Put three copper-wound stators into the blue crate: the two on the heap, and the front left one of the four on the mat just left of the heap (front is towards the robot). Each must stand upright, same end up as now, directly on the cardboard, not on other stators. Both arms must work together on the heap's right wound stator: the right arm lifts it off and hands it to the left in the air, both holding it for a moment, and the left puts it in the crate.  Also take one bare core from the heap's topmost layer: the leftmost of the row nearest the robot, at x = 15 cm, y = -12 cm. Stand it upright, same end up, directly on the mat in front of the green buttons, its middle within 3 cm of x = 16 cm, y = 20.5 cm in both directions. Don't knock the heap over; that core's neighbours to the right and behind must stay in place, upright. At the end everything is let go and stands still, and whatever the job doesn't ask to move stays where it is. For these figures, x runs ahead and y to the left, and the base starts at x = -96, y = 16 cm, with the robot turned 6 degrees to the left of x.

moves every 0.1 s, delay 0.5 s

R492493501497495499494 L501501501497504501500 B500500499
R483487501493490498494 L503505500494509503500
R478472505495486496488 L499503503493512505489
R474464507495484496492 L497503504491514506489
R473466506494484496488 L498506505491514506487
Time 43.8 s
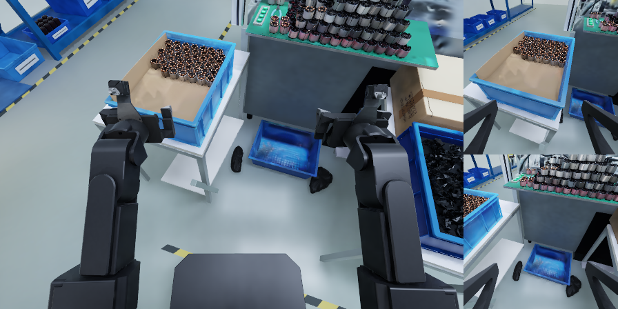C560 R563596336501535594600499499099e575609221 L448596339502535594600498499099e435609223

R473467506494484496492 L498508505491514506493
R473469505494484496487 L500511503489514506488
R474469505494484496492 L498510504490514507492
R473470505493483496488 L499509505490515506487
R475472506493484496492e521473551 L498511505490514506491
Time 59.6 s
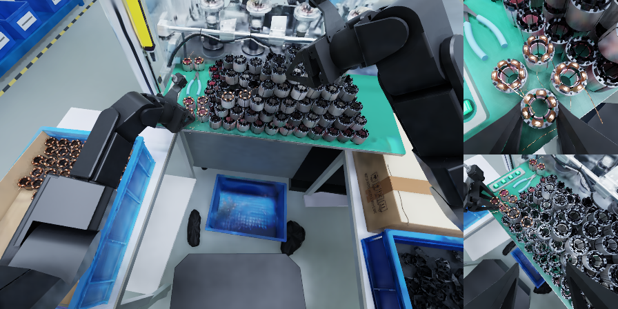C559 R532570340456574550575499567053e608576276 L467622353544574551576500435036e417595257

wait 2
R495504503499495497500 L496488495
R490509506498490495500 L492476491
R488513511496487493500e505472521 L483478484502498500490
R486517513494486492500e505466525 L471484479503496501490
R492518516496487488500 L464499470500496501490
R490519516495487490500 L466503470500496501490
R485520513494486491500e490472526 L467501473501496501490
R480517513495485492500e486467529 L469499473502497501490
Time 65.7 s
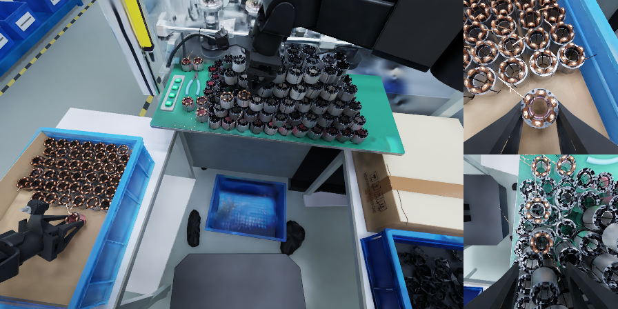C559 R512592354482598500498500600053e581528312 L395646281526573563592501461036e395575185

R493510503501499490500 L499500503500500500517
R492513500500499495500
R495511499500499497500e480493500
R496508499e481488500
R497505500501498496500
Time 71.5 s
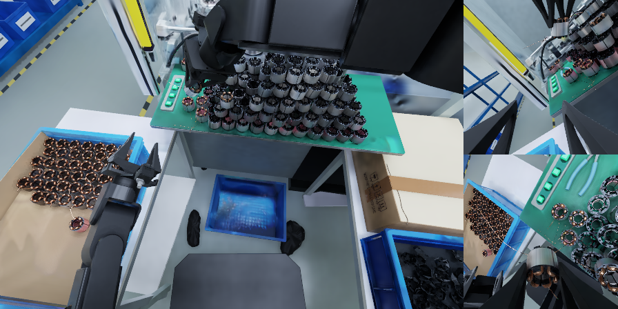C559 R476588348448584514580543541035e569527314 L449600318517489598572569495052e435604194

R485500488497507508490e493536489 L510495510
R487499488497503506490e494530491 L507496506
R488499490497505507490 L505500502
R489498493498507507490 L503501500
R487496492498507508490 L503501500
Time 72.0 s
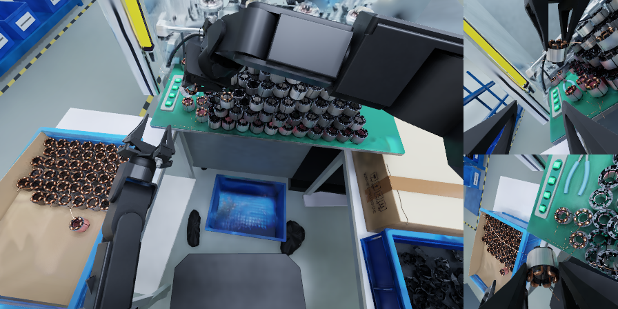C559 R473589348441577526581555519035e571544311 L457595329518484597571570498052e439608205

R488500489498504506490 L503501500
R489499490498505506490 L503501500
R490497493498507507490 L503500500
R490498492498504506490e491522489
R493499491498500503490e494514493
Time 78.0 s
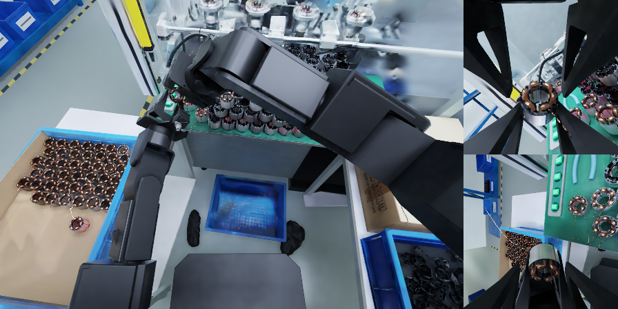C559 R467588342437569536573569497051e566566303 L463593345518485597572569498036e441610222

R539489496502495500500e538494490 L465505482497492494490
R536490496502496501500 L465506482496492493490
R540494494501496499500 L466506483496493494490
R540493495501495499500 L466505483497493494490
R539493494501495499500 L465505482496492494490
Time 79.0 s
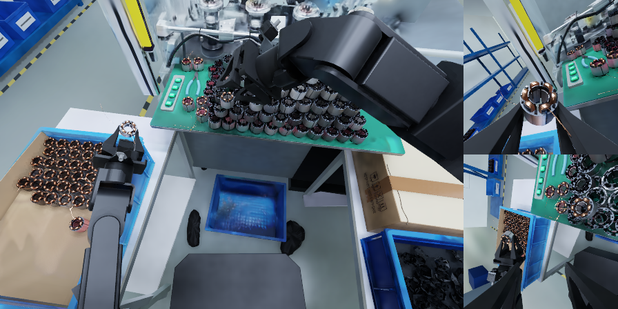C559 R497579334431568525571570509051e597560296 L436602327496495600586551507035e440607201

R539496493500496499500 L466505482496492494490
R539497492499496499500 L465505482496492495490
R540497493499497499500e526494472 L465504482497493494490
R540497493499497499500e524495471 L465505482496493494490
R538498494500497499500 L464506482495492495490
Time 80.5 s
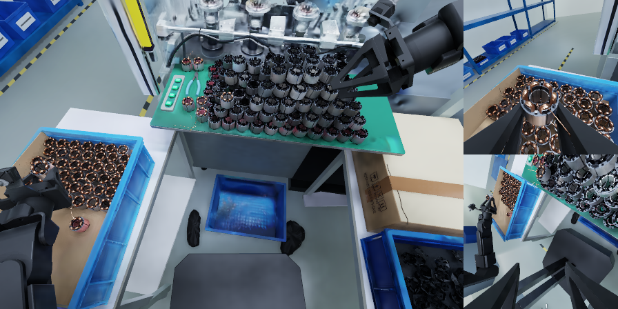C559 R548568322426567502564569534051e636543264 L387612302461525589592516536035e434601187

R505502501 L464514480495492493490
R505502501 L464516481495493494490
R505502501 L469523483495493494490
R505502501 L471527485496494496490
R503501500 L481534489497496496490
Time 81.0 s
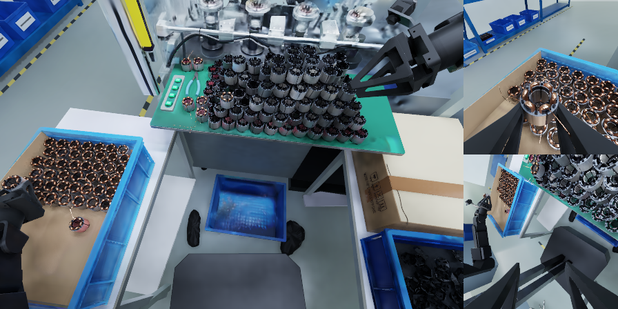C559 R554567322426568501564569535051e638542259 L372617294455537581588506546035e430599186

L486537493498497497490
L492536498
L496534499
L499527500
L499522500
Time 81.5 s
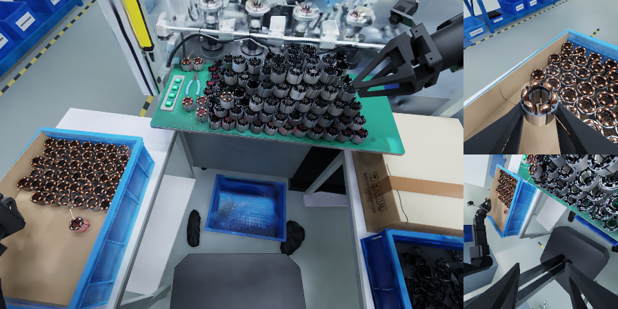C559 R555568322427568502565568534051e638541259 L359627286451547574583501555035e425598187

L499518502
L499517502
L499514502
L498509501
L498507502
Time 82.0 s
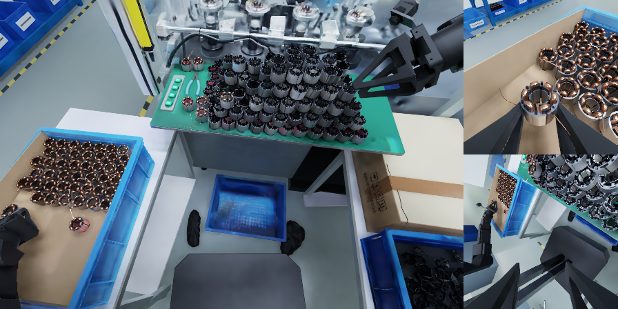C559 R556568322427568502565568534051e638541259 L356641285450548572582499557035e425599189

L498507503
L498508503
L499509502
L498508502
L499505502
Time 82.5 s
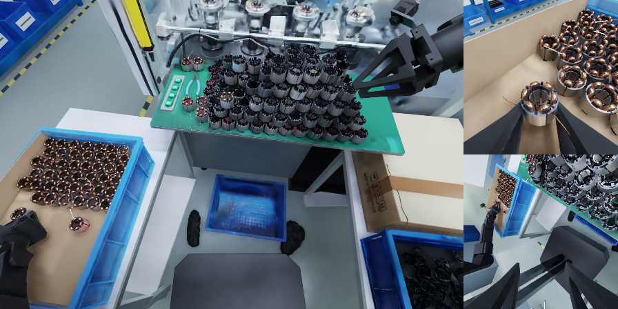C559 R556568322427568502565568534051e638541259 L356647284450548572582499557035e425599191

L499502503
L499502502499500500519
L499502502499500500519
L500502503499501500517
L500502501
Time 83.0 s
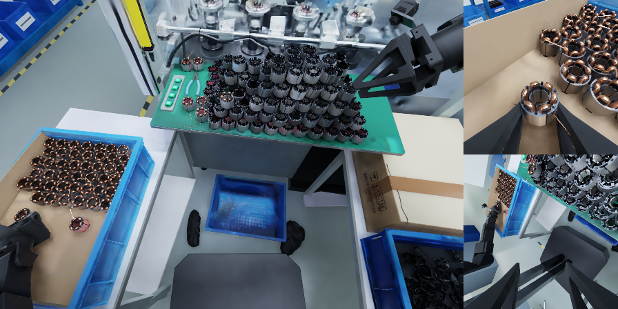C559 R556568322427568502565568534051e638541259 L356649284450548572582499557035e424600192

L499502499
L500502499
hold
hold
hold
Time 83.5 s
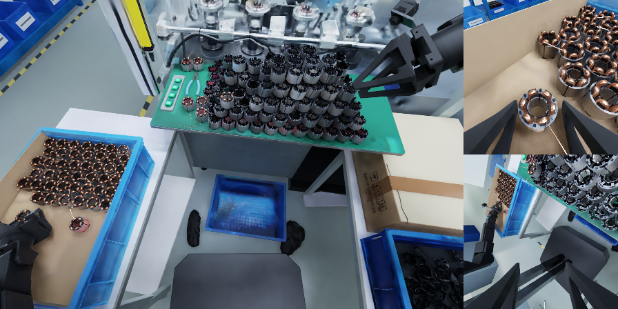C559 R556568322427568502565568534051e638541259 L356649286450548572582500557052e424600192

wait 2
L503485496
L506471491
L511451488
L515443482
L530445493503504501500
L539449503502508501500
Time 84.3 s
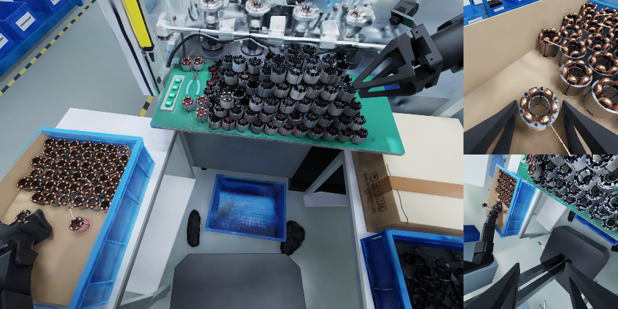C559 R556568322427568502565568534051e638541259 L356650285451550571582500557052e424599192

L545455512501510501500
L550460517501511501500
L555465519500512500500
L554466518500512500500
L553465518500512500500
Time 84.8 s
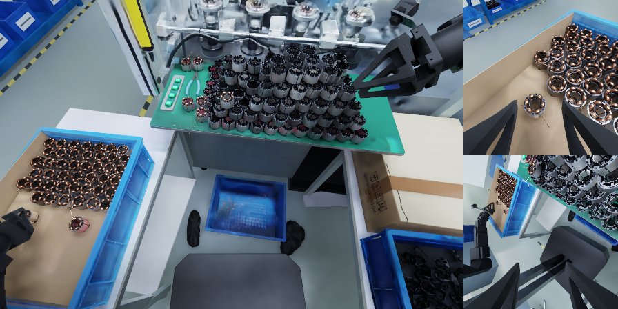C559 R556568322427568502565568534051e638541259 L363630282453551572585502553052e427597183

L552465518500512500500
L552462520501512500500
L551460522501512501500
L550457524502512501500
L549457523502513501500
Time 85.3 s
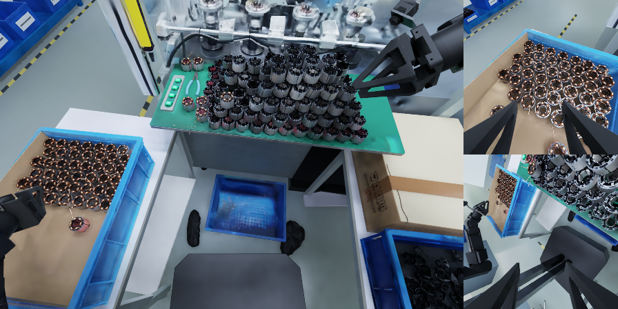C559 R556568322427568502565568534051e638541259 L385613291468554578593504536052e428596182

L548457523502513502500
L549458522502513501500
L547459521502512501500
L545461519502512501500
L540466517502511501500
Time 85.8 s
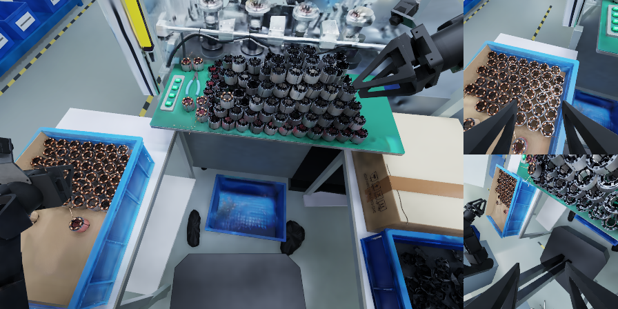C559 R556568322427568502565568534051e638541259 L408600300484560579599504517052e426599190

L534472514502509501500e485497540
L532477512501508501500e483494536
L533481511500510502500
L535481513502509500500
L535485513501509499500e490492537
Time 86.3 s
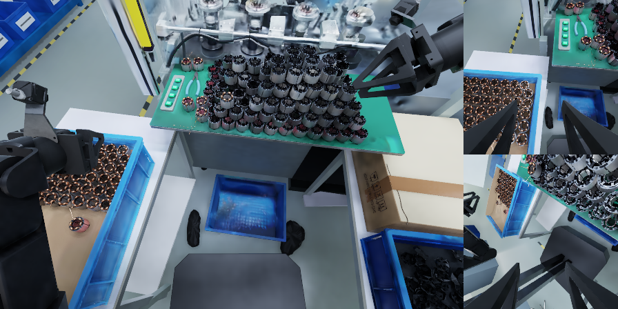C559 R556568322427568502565568534051e638541259 L430584310500563578600505496052e421604211

L538490512500509498500e479484537
L535493512499510502500
L534494512499510501500
L535498515498510500500e492484537
L533501514497509501500e495485535
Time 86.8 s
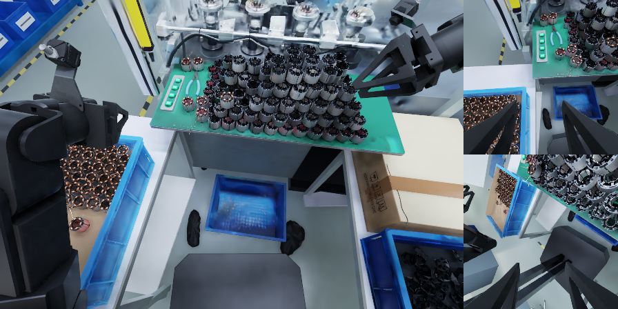C559 R556568322427568502565568534051e638541259 L445575317509564576598507483052e416602231

L532501514498509501500
L534500514498509499500
L538502513496509498500e510490532
L542500514497510497500e509487535
L538499514498510500500
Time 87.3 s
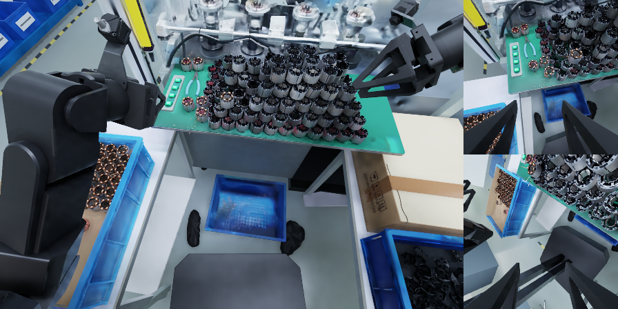C559 R556568322427568502565568534051e638541259 L463572324521565573594506468052e410595250

L535501514497509500500
L541500513497510498500e514487531
L541499513497509497500e512483533
L537499514498509500500
L537501514497509499500
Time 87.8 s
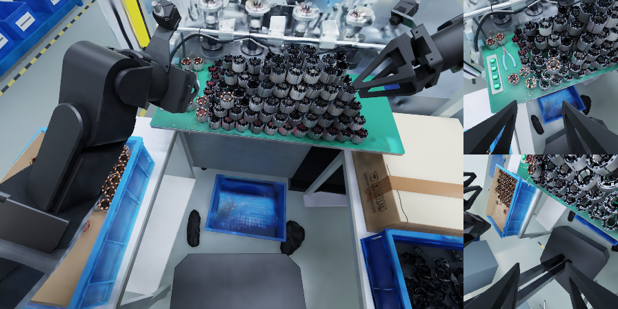C559 R556568322427568502565568534051e638541259 L478572331530568567589507454052e412588265

L543500512497510498500e519485528
L542499513497509498500e516479530
L537498514498509500500
L539499513497509499500
L541501509496509498500
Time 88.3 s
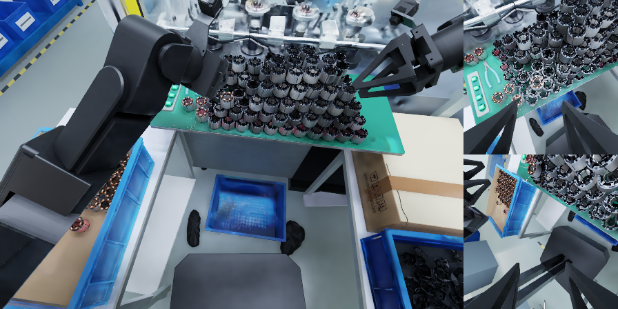C559 R556568322427568502565568534051e638541259 L493573338538571559581506442052e416581279

L529499506498506498500e513483518
L523502506498504499500e507483516
L518505507500504501500
L516508507
L518507502498503499500
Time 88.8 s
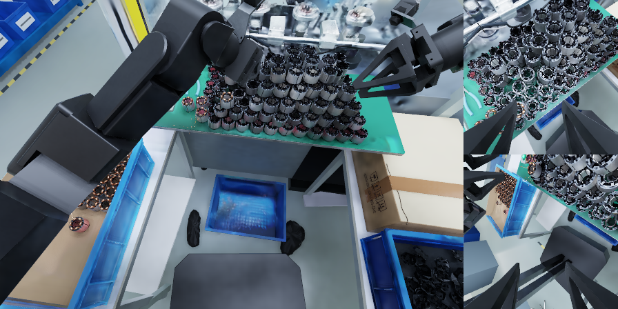C559 R556568322427568502565568534051e638541259 L508573345545573551572503431052e423574290

L519502498498504498500e509492508
L517500499499502498500e506490508
L511500502
L510504501
L510506500
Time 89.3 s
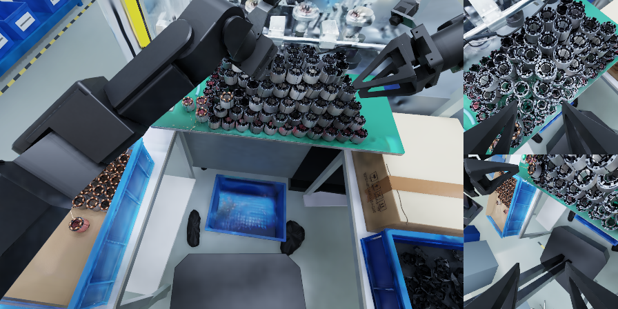C559 R556568322427568502565568534051e638541259 L516576350548574547568503427052e427569296

L513505499
L514504497499502498500
L514502495499502498500e506498504
L512500495e505497503
L509498495
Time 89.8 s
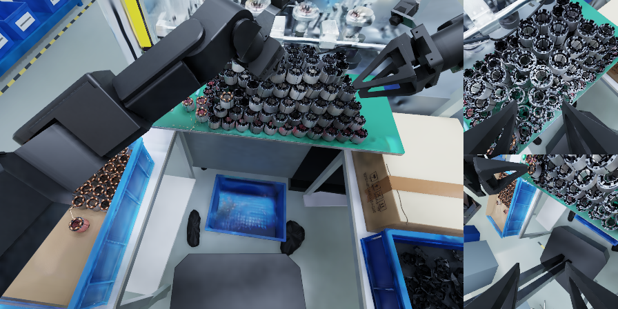C559 R556568322427568502565568534051e638541259 L520577352549574546567502426052e429566298

L507496498
L507496497
L507496497
L507496497
L506496498
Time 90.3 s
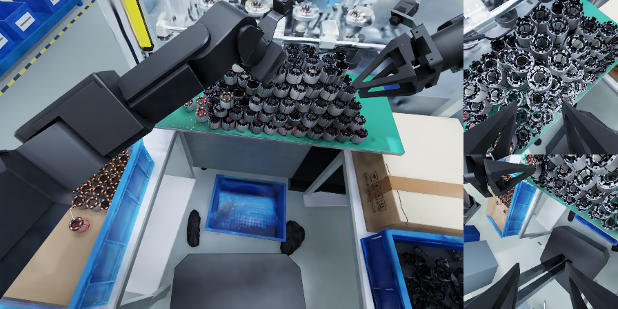C559 R556568322427568502565568534051e638541259 L521580352549574546567502426052e430566298

L505497498
L503498499
hold
hold
hold
hold
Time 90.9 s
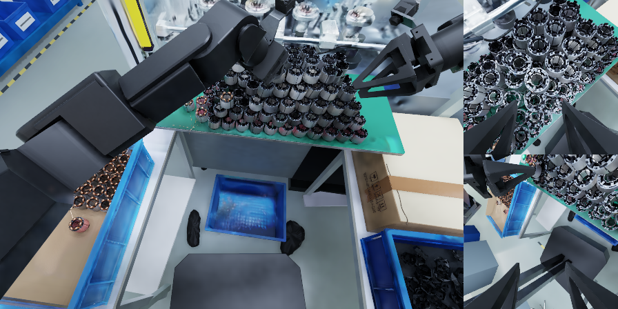C559 R556568322427568502565568534051e638541259 L522579352550574545566501425052e430566299

hold
L502505505
L504512511499501500500
L503516513
L502516513
L501511507
L502511505
L503510505
L503511505
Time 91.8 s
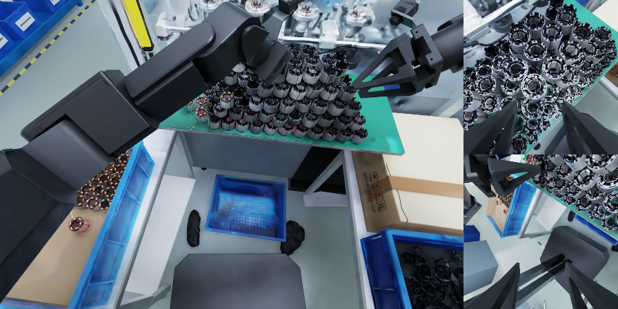C559 R556568322427568502565568534051e638541259 L525581354552573544565500424052e432566299

L502509503
L501509503
L501510503
L503510503
L502510503
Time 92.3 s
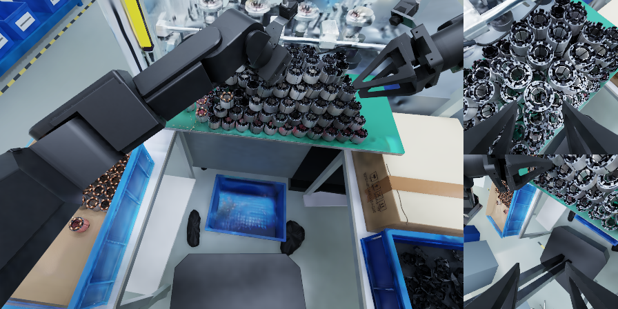C559 R556568322427568502565568534051e638541259 L527584357552573544566499424052e434566300

L500508502
L498507502
L498505501
L497505501
L498505501500500501495
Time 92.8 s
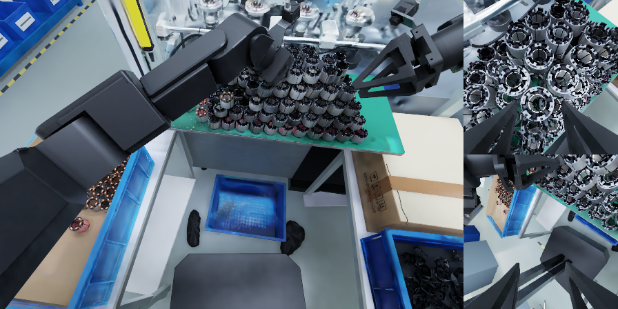C559 R556568322427568502565568534051e638541259 L529587358552573544565499424052e436566300

L498505501500500501495
L498504500500500501494
L498503500500500501494
L498502500500500500494
L498501500500500500494
L498500501500500500494
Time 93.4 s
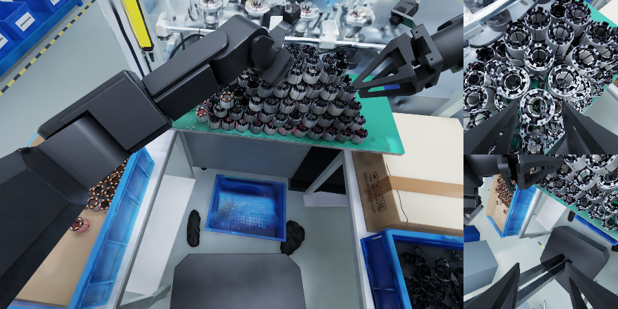C559 R556568322427568502565568534051e638541259 L529587358552573544565499424051e436566300

L498500501500499500494
L498501501500499500494
L499500501500500500495
L499500500500500500495
L499500501500500500507
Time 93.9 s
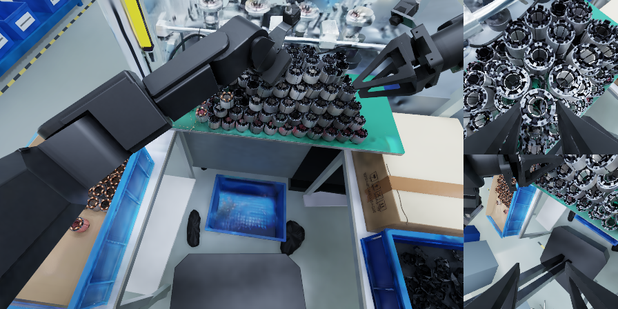C559 R556568322427568502565568534051e638541259 L529588358552574544565499424038e436566300

hold
hold
hold
L497497499
L494495498
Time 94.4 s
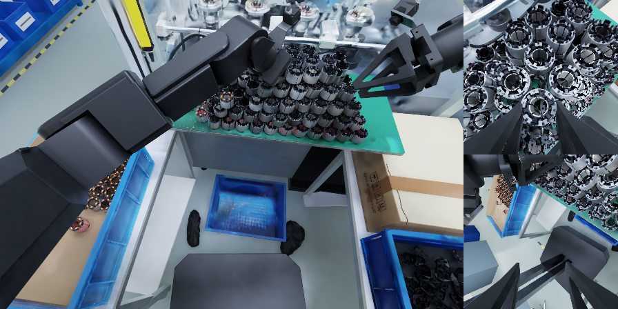C559 R556568322427568502565568534051e638541259 L529588359552574544565500424036e436566300

L491491497
L487490497
L481484495
L477477493501499499500
L470480492502497499500
L468487492502497498500
L466494491501496498500
L465501490500495499500
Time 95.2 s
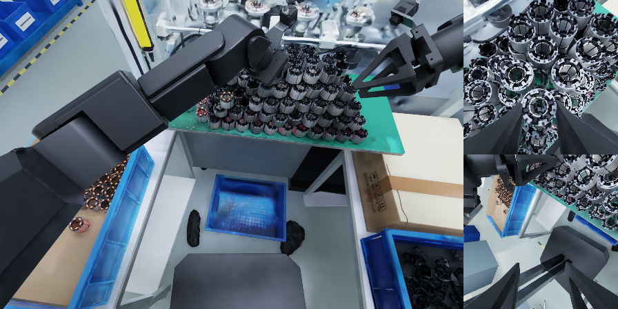C559 R556568322427568502565568534051e638541259 L526587358550575543565500424036e434566299

L466501489500496499500
L466498491501496499500
L465498492501495499500
L465500492501495499500
L466502492501495499500
